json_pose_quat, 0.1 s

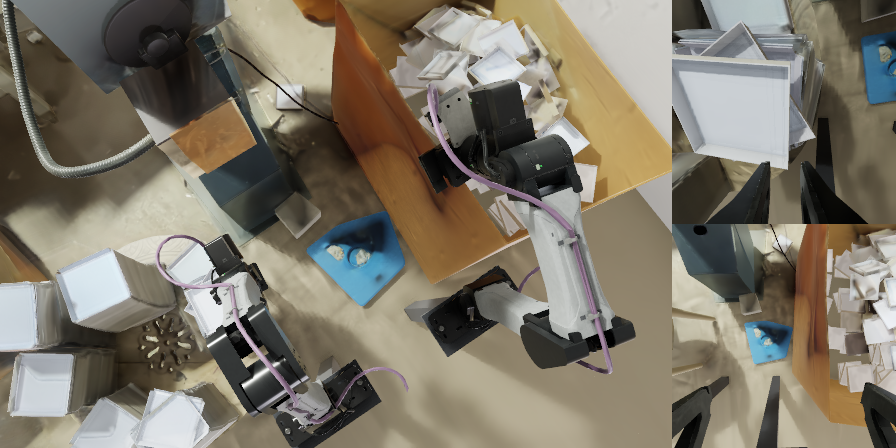R 275 -236 553, 45 -1 -89, 1 -100 2, 90. L 313 228 208, 10 20 -97, -5 -98 -21, 18. Camera 146 71 1319, 16 -10 -98, -54 -84 0
{"right": {"position": [0.275, -0.236, 0.553], "rotation": [0.008, 0.972, 0.006, 0.233], "gripper": 0.090}, "left": {"position": [0.313, 0.228, 0.208], "rotation": [0.102, -0.993, 0.030, -0.049], "gripper": 0.018}}

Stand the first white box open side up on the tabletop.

{"right": {"position": [0.275, -0.236, 0.552]}, "left": {"position": [0.313, 0.227, 0.197], "rotation": [0.113, -0.993, 0.028, -0.034], "gripper": 0.017}}
